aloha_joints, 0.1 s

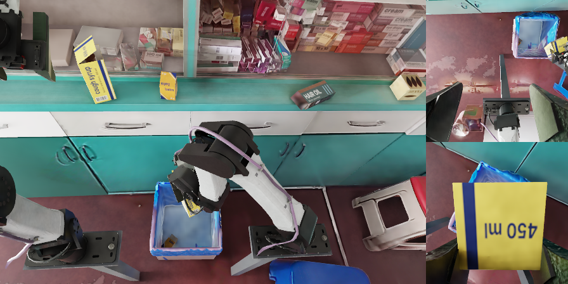R joints 58 142 38 53 24 24, 231 -1 733, 65 27 -71, 42 -91 3, 64. L joints 10 85 111 -88 6 10, 271 309 1220, 48 -2 -88, -2 -100 1, 87. Camera -119 6 1611, 51 -11 -85, -5 -99 9
[0.182, 1.488, 1.939, -1.539, 0.104, 0.177, 1.00, 1.018, 2.478, 0.664, 0.920, 0.417, 0.421, 0.73]

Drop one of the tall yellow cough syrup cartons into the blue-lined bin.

[0.182, 1.488, 1.939, -1.539, 0.104, 0.177, 1.00, 1.005, 2.599, 0.706, 1.019, 0.421, 0.426, 0.88]
